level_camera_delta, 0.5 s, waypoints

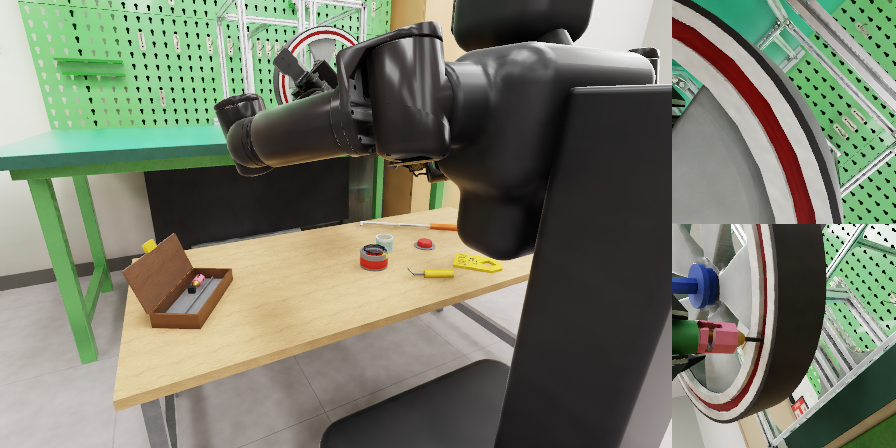R 60 70 1117, -83 -43 36, -55 77 -33, 22. L -108 -23 1125, -35 -4 94, 66 -71 22, 4. Camera 120, 0 33 94, 100 0 0

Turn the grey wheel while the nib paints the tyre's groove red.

R500500500500500500487 L500498499501500500501
